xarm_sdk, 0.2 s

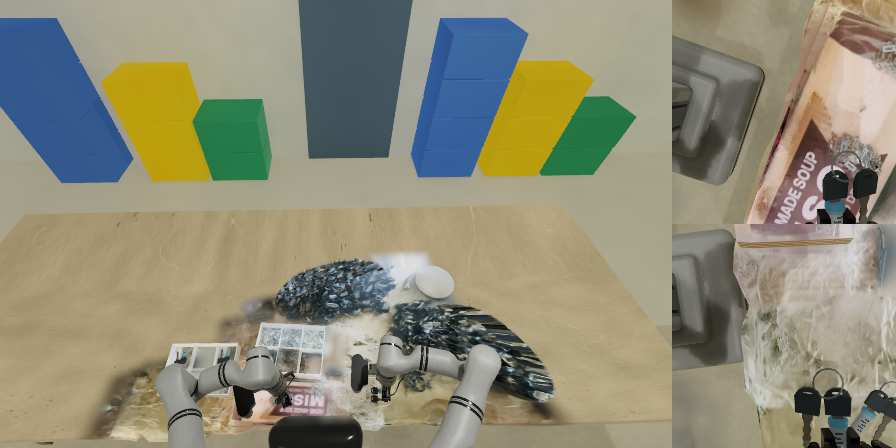R 263 -207 77, -1 -7 -100, 100 -8 0, 12. L 252 105 90, 3 -12 -99, 94 35 -1, 12. Camera -42 -28 1208, 68 -3 -73, -3 -100 1
right.set_servo_cartesian([263.0, -206.9, 77.3, -179.8, 4.1, 85.5])
right.set_gripper_position(167)
left.set_servo_cartesian([252.3, 105.4, 89.5, -179.3, 7.2, 110.3])
left.set_gripper_position(166)

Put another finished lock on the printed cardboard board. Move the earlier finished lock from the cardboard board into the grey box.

right.set_servo_cartesian([263.1, -175.8, 85.1, -180.3, 4.0, 86.9])
right.set_gripper_position(0)
left.set_servo_cartesian([263.6, 142.4, 90.6, -179.5, 6.7, 117.3])
left.set_gripper_position(0)
